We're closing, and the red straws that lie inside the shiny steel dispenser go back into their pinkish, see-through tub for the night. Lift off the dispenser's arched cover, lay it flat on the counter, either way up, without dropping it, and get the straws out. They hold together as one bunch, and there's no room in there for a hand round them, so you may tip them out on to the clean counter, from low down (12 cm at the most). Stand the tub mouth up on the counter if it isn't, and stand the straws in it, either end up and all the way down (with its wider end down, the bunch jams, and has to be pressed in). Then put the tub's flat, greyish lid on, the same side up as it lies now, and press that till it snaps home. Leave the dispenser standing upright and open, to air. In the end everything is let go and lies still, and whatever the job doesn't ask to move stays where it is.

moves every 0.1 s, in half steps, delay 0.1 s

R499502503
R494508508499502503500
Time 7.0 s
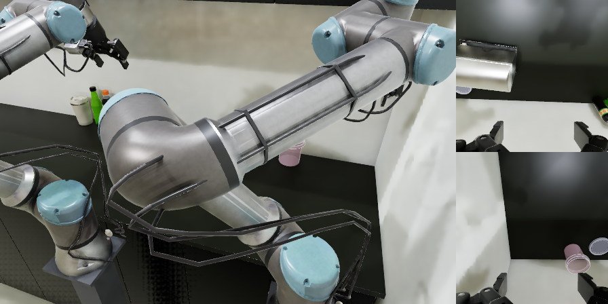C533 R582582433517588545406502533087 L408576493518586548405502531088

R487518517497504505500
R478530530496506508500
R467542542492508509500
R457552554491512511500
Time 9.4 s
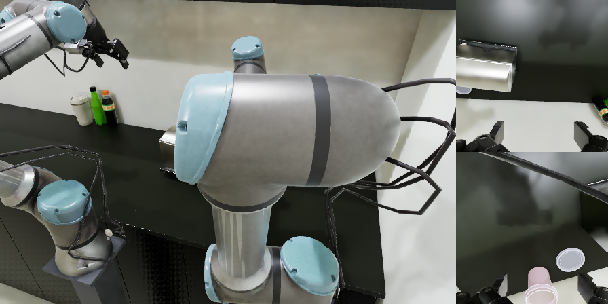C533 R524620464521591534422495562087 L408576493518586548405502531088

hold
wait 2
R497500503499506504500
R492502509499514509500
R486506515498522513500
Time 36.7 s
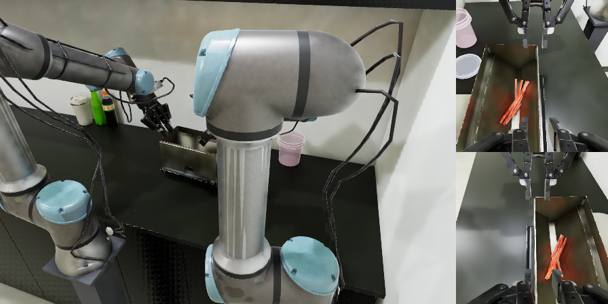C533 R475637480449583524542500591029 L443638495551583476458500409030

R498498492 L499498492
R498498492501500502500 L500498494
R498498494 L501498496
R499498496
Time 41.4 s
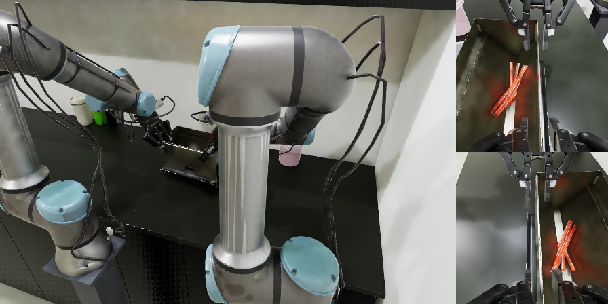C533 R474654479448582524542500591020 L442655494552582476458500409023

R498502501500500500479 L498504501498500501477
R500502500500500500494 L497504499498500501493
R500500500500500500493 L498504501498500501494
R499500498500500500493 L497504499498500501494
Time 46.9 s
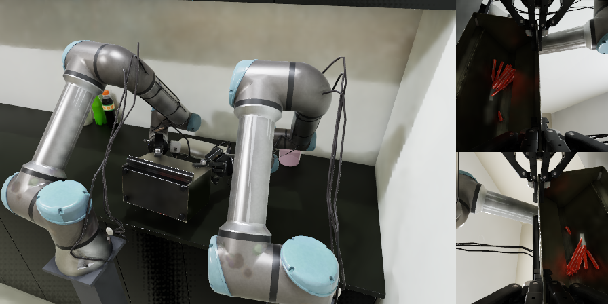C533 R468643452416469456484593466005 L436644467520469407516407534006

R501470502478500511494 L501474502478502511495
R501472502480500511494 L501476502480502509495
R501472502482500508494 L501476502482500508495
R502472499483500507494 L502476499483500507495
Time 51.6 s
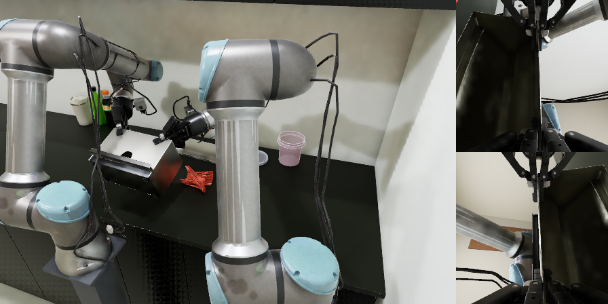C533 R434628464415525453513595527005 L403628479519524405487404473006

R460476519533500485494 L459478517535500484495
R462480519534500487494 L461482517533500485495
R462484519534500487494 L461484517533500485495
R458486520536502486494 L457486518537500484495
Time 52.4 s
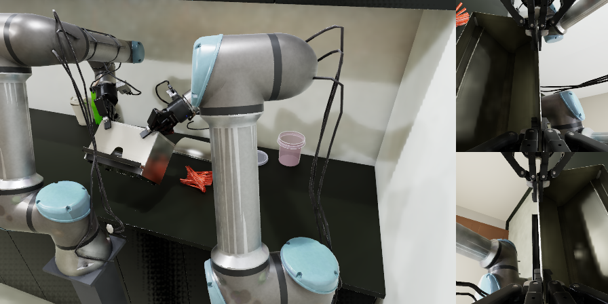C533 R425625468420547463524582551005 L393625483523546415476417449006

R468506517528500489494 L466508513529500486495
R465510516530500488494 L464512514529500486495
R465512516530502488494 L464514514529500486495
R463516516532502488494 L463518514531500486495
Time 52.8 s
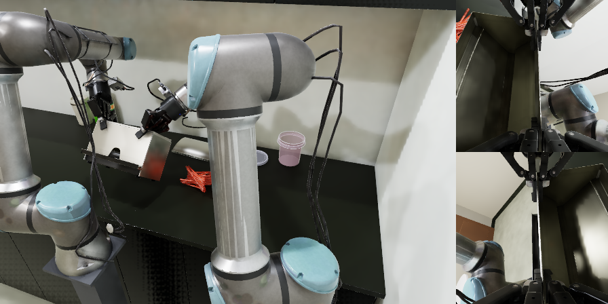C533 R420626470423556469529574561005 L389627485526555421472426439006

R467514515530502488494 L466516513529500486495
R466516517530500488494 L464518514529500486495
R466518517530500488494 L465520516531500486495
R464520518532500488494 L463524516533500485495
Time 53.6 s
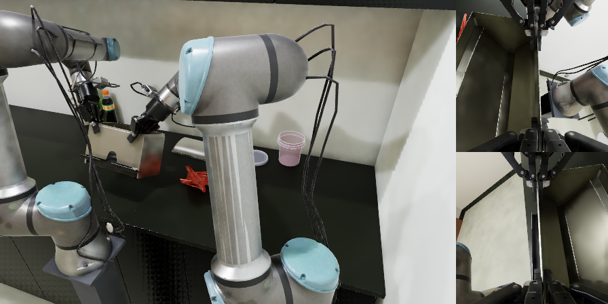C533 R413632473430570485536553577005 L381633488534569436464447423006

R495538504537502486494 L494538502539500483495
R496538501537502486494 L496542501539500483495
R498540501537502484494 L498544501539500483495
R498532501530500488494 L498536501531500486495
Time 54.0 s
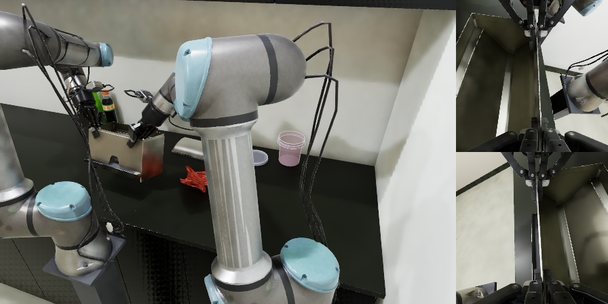C533 R412637473435576496539538584005 L381638488539576447461462416006

R499532503530500488494 L498536501529500486495
R499532503528500489494 L498534501527500487495
R499532503528500489494 L498534501528500489495
R499532503526500489494 L498534501528500489495
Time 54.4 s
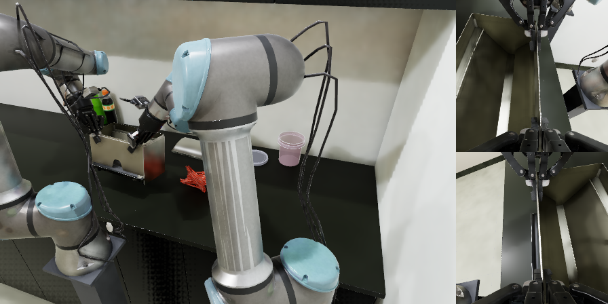C533 R412642473440580505541526587005 L381643488543579456459474412006

R498528501523500493494 L498530501524500490495
R498526501521500493494 L498528501522500491495
R498524501519500494494 L498526501518500492495
R499522503517500494494 L498524501518500492495
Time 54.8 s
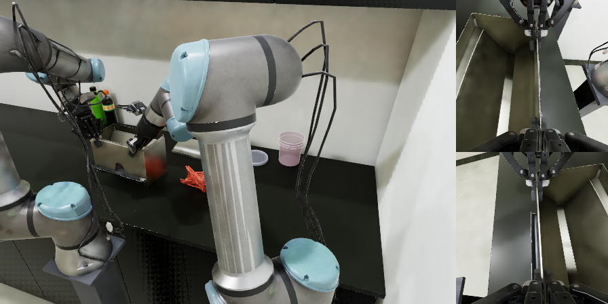C533 R412646472443581512542516589005 L381647487547581464458484410006

R499520503515500495494 L498522501517500493495
R499518503515500495494 L498520501515500493495
R499518503513500496494 L499518503513500494495
R499516503511500496494 L499516503513500496495
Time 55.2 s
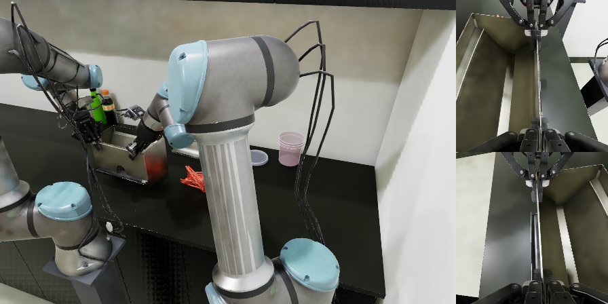C533 R412648472446582517542509590005 L381650487549581469458490410006

R499514503512500498494 L499514503511500496495
R499512503510500499494 L499512503511500496495
R499510503510500499494 L498510501510500497495
R498508501508500499494 L498508501510500497495
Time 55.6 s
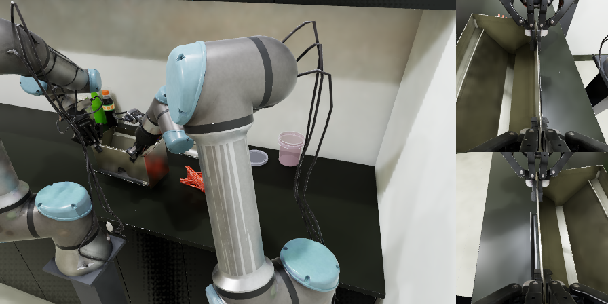C533 R412651472447582520542505590005 L381652487550582472458495409006

R498508501508500498494 L498508501510500497495
R498506501506500498494 L498506501508500498495
R499506503 L499506503506500498495
R499506503 L499506503
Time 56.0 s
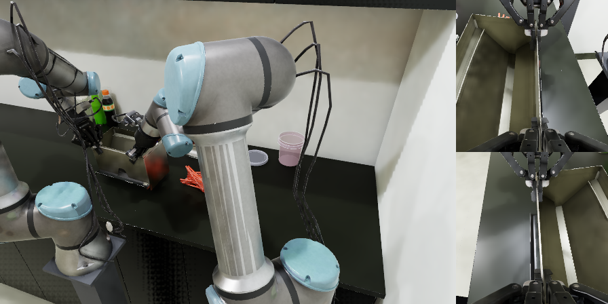C533 R412652472448583522542502591005 L381653487551582474458497409006

R499506503 L499504503
R498506501 L498506501
R498506501503500501494 L498506501
R498506501 L498506501
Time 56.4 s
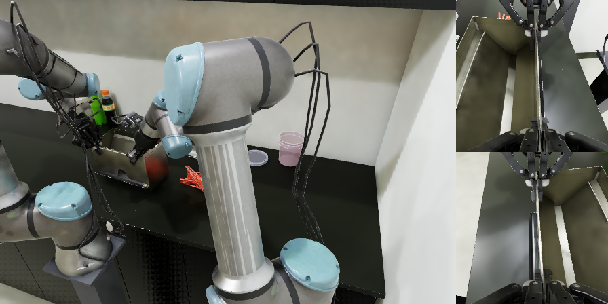C533 R412653472448583523542502591006 L380654487551582475458498409006

R498506501 L498506501504500499495
R498506501 L498508501
R498504501504500501494 L498506501
L498504501
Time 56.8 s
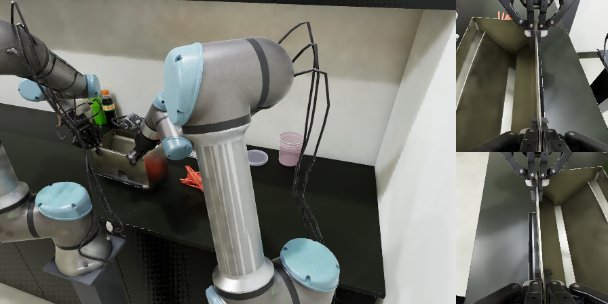C533 R412654472448582523542501591006 L380654487552582475458499409006

L498504501
hold
hold
hold
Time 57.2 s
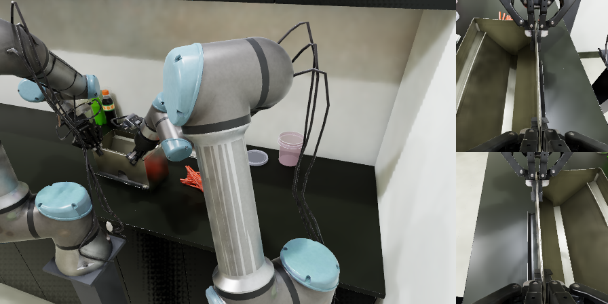C533 R412654472449582524543500591006 L381654487552582476458500409006

hold
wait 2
R499502498501500502524 L497504499500502500524
R499502498501500502524 L497504499500502500524
R499502498499500503524 L497502499500502500524
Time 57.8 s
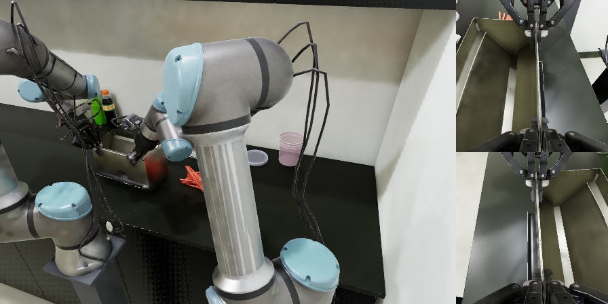C533 R412654472449582525543500590006 L381654487552582476458500409006

R499502498499500503524 L497502499500500500524
R498500501499500503519 L498502501500500500521
L498500501502500499505
hold
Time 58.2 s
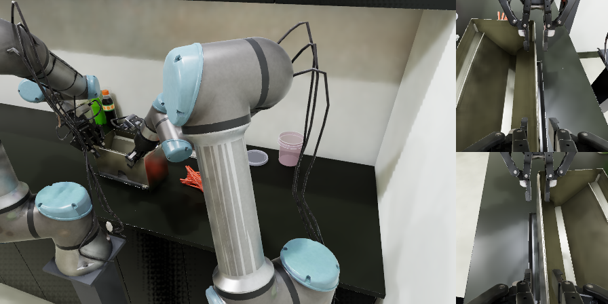C533 R412654472448582524542501591029 L380655487552582475458499409030

hold
hold
hold
hold
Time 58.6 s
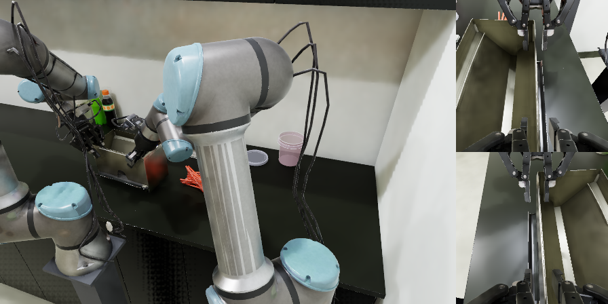C533 R412654472448582524543501590029 L380655487552582476458500409030

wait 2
R500454500 L500454500
R500410500 L500410500
R525392488501500497540 L476392512498500501540
R551390475502500499540 L451390524500500500540
R574400463502500499540 L428400536500500500540
R589410456500500500540 L413410543500500500540
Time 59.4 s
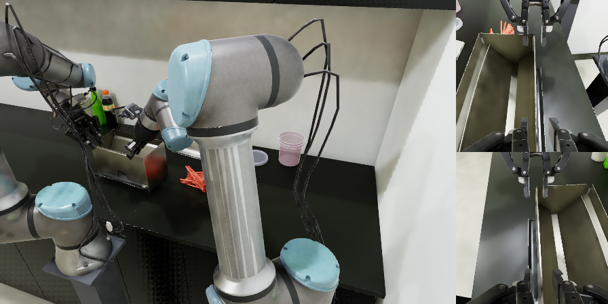C533 R415641471448582524543500590038 L377642489552582476458500409038

R572436462500500500540 L429436534500500500540
R550458473500500500534 L449458523500500500535
R529476484500500500519 L471478514500500500520
R514488491500500500518 L485490507500500500518
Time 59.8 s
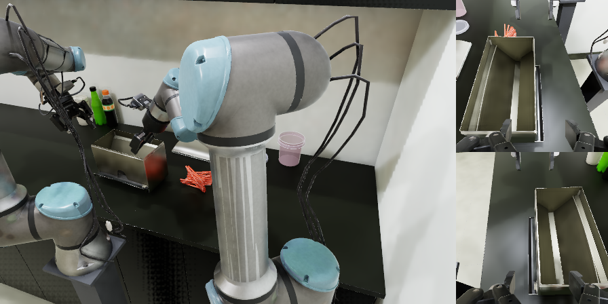C533 R423634467448582525543500590074 L369635492552582476458500409073

R507494496500500500513 L493496504498500501515
R503496497 L497498503498500501506
hold
hold
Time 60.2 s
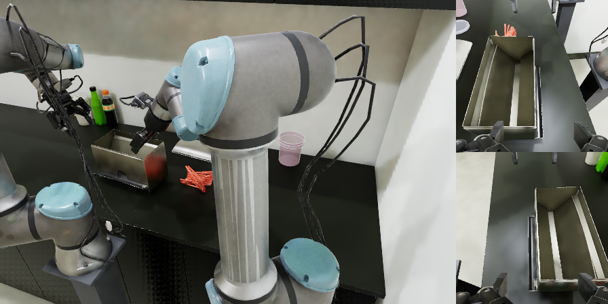C533 R424633467448582525543500590087 L368634493552582476458500409088

hold
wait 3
R525514511
R592548531499502498500
R682590550499506496500
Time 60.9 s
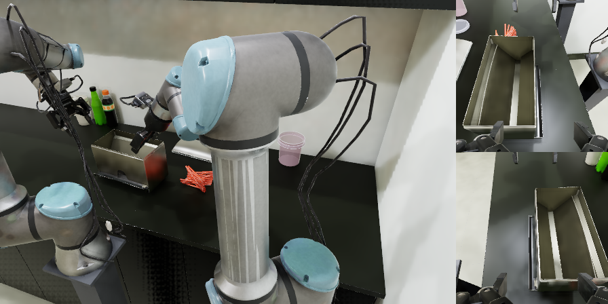C533 R426634467448582525543500590087 L368634493552582475458499409088

R764626555499510498500
R728608542499508498500
R752616524500510500500
R737608505501510502500
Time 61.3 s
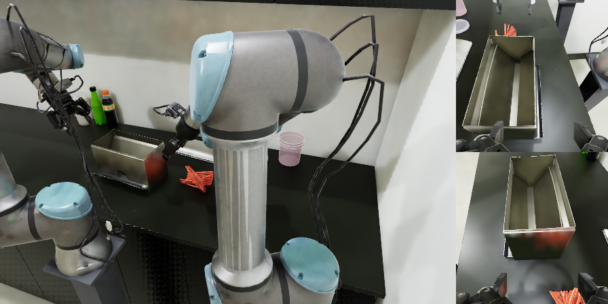C533 R453648473450583526546500589087 L368634493552582475458499409088

R704590495501510504500
R646564491501508504500
R590538492
R546520493
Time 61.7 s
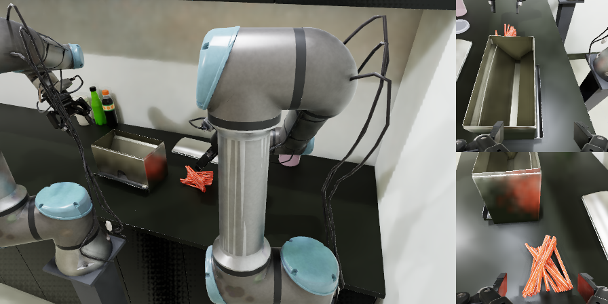C533 R476658473450582528549500587087 L368634493552582475458500409088

R522510497
R510504499
R504502501
hold
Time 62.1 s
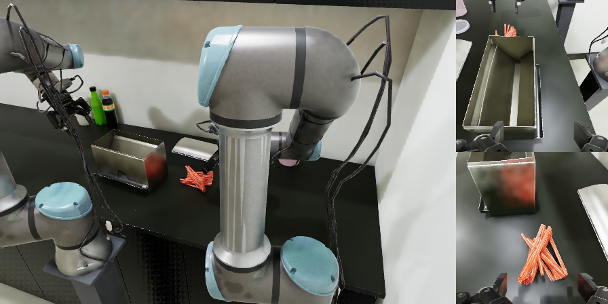C533 R479659473450582528550501587087 L368634493552582475458500409088

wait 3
R494508506504496505500
R491518511506492513500
R488524514509490516500
R487530517511490522500
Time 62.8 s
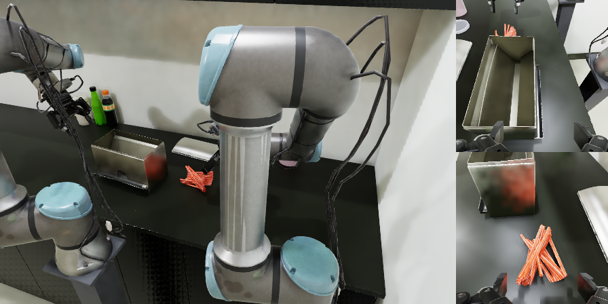C533 R478660474447580529548500588087 L368634493552582475458500409088

R485534518512488524500
R487532517512488524500
R487536513508492518500
R490540509506494511500
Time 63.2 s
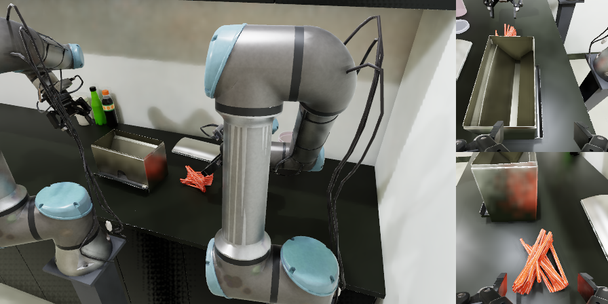C533 R476664476438573530544500590087 L368634493552582475458500409088

R492542507502498508500
R491542505
R492538502
R492536502
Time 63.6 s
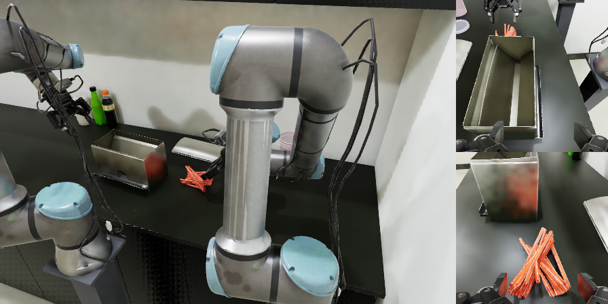C533 R476669477436571530543500590087 L368634493552582475458500409088

R492532502
R492530501
R492528501
R494526500
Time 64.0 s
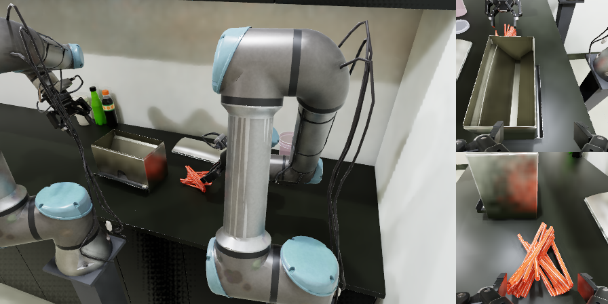C533 R475672477436570530543500590087 L368634493552582475458500409088

R494524500
R496520499
R496518499
R496518499
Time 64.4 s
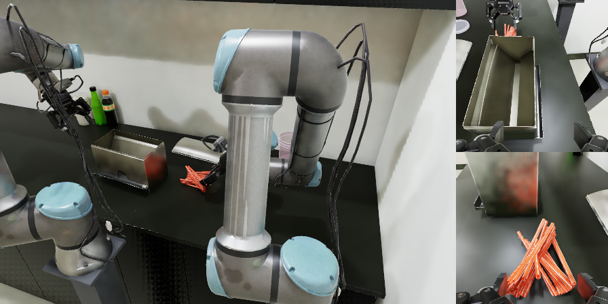C533 R474675477436570530543500590087 L368634493552582475458500409088

R496516499
R496514499
R497512499
R497512499
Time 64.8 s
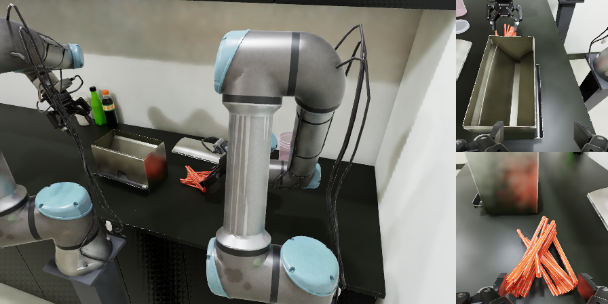C533 R474676477436570530543500590087 L368634493552582475458500409088

R498512501
R497512499
R497510499
R499510498
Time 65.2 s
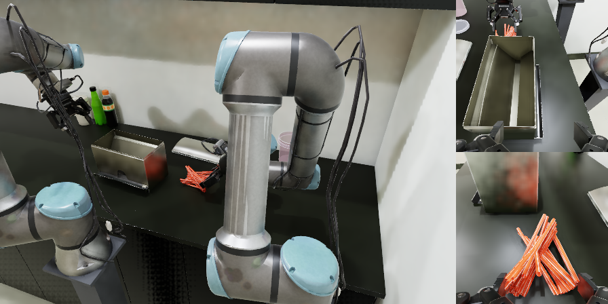C533 R474677477436570530543500590087 L368634493552582475458500409088

R499510498
R499510498
R499510498
R500510500
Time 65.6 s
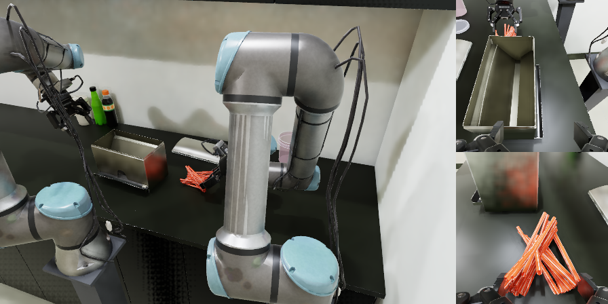C533 R474678477436570530543500590087 L368634493552582475458500409088

R500510500
R500510500
R500508500499500498460
R500506500499500498460
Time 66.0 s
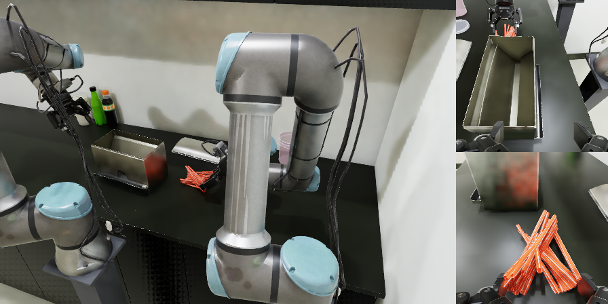C533 R474679477436570530543501590087 L368634493552582475458500409088

R500504500499500498460
hold
R497502499500500500460
R497502499500500500460
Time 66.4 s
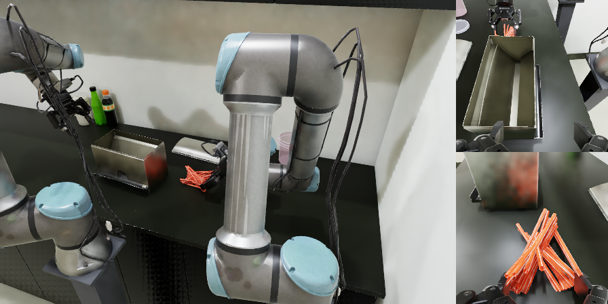C533 R474680478436571530543500590080 L368634493552582475458500409088

R497502499500500500460
hold
hold
hold
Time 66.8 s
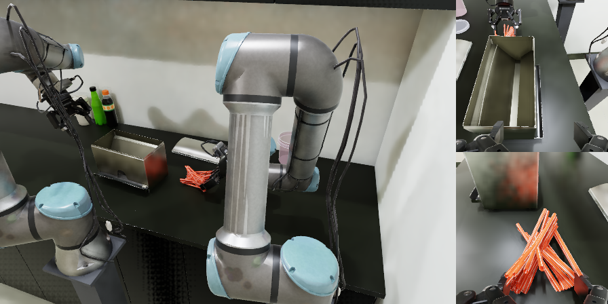C533 R474680478436571530543500590080 L368634493552582475458500409088

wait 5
R499472498
R499442498
R516426505498494486490
R532418515497488472490
R547420521497484457490
R554422525496480449490
